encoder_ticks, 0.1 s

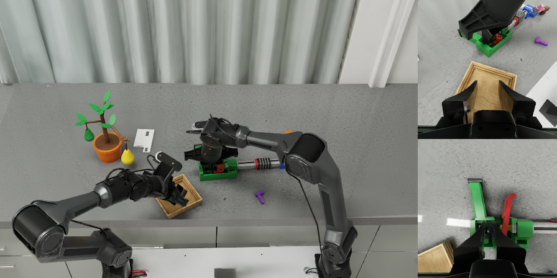R joints 54 111 -88 -19 59 60, 290 34 44, 35 3 -93, 8 -100 -1, 11. L joints -44 50 -23 0 23 0, 178 132 53, 51 -45 -73, -66 -75 -1, 38. Camera -653 64 1065, 71 -2 -70, -2 -100 0
2668,3310,1045,1835,2721,2734,11,1547,2615,1789,2048,2306,2049,38

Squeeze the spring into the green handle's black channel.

2670,3315,1053,1833,2711,2737,0,1547,2615,1789,2048,2306,2049,38
